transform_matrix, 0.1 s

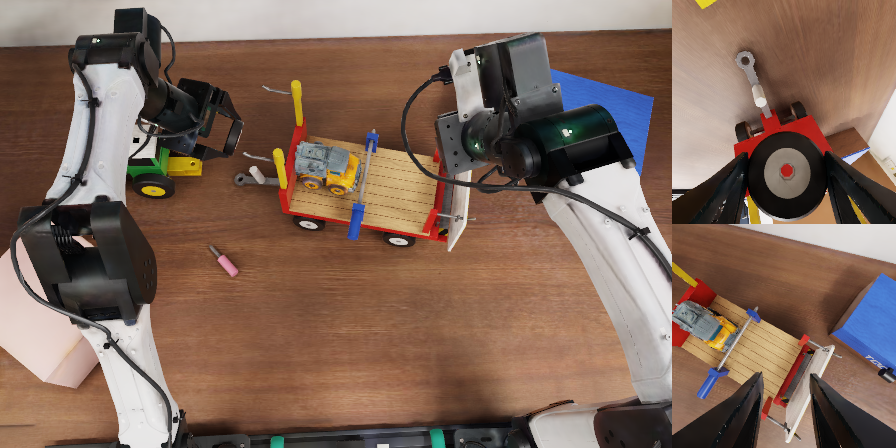R 385 -141 272, 55 17 -82, 28 -96 -1, 35. L 462 175 153, 10 -52 -85, 88 -36 32, 55. Camera 23 28 898, 36 -2 -93, -4 -100 0
right matrix: 0.791 0.275 0.546 0.385 0.220 -0.961 0.166 -0.141 0.570 -0.012 -0.821 0.272; gripper: 0.035
left matrix: 0.469 0.877 0.101 0.462 0.779 -0.357 -0.515 0.175 -0.416 0.321 -0.851 0.153; gripper: 0.055

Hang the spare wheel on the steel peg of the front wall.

right matrix: 0.793 0.275 0.544 0.385 0.220 -0.961 0.166 -0.141 0.569 -0.011 -0.822 0.272; gripper: 0.036
left matrix: 0.341 0.940 0.029 0.451 0.747 -0.252 -0.615 0.161 -0.571 0.231 -0.788 0.136; gripper: 0.049
